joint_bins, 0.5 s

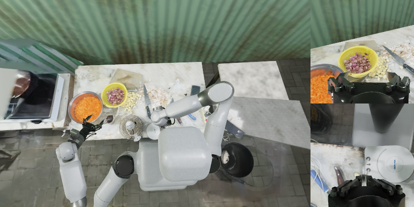R joints -121 -78 93 125 17 -4 -70, 236 -35 164, 2 -21 -98, -12 97 -21, 8. L joints 136 -51 -111 -124 -55 31 49, 297 439 274, 76 -32 -57, -39 -92 -1, 88. Camera 37 47 1308, 31 0 -95, -5 -100 -1

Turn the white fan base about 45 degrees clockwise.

128 126 126 128 128 128 130 92 128 128 128 128 128 128 128 255
